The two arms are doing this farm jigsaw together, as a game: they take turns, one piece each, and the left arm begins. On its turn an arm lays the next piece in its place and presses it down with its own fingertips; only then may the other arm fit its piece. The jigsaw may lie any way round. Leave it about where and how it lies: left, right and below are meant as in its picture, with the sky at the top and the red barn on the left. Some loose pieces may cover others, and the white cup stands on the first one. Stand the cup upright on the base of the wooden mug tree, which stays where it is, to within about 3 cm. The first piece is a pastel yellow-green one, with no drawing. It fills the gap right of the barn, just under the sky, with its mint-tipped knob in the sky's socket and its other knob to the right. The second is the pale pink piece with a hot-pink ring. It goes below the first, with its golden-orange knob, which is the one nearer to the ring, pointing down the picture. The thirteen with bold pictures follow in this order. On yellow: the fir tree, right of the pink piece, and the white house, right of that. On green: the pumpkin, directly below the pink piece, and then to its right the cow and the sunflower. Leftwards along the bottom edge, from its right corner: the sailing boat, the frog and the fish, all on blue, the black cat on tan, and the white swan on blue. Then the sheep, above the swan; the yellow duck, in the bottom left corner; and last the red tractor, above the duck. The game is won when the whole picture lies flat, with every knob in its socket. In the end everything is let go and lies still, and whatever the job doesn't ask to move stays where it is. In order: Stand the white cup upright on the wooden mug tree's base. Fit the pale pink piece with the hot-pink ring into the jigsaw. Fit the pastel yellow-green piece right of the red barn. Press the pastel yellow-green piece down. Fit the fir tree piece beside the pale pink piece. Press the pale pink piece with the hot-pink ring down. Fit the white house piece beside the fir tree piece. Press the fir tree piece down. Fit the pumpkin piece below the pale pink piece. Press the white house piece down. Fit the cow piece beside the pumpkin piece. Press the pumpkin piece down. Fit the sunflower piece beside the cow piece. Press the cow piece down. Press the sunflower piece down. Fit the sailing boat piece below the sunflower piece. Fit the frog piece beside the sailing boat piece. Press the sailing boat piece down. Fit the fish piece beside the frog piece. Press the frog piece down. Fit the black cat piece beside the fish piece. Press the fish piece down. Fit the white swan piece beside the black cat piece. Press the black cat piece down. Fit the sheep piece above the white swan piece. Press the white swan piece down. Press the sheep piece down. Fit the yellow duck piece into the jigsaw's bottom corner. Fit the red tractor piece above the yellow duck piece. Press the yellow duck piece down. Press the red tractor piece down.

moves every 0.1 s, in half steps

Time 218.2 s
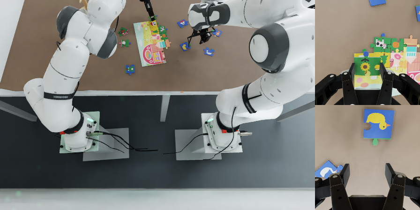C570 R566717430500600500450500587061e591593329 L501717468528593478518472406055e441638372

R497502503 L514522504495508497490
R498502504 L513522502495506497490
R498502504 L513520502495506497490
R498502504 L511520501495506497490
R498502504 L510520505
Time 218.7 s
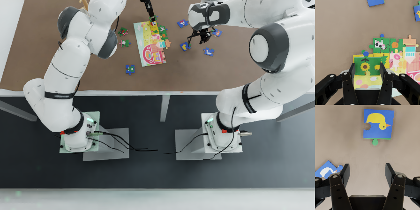C570 R566717430500600500450500587061e591593329 L501718468528592475516470406055e441640373

R498502504 L508514506
R498502504 L507506505
R497502503 L504496502
R497502503 L501490501
R497502503 L497490500
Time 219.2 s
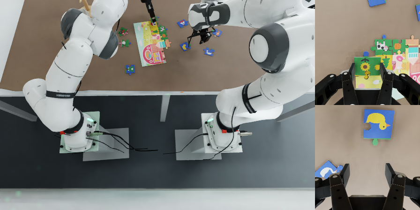C570 R566718430500600500450500587061e591593329 L503720469528592474514469406055e441644375

R498502504 L496494498
R498502504 L497498497
R498502504 L500500494
L500500494
L500500494
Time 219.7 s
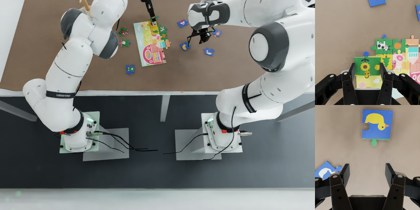C570 R565718430499600500450500587061e591593330 L502720469528593475514470406055e441643375

L500500494
L499500496
L499500496
L497498497
L499496499
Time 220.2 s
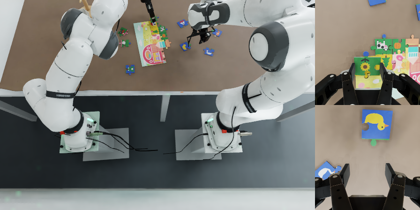C570 R565718430499600500450500587061e591593330 L502720469528593474514469406055e441643375

L500494500
L501494499
L501496499
hold
hold
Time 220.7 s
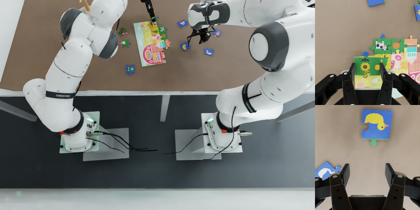C570 R565718430499600500450500587061e591593330 L502719468528592474514469406055e441643375

hold
hold
L501502504
L504502504505498503490
L508504503508500506490
L515506502512500513490
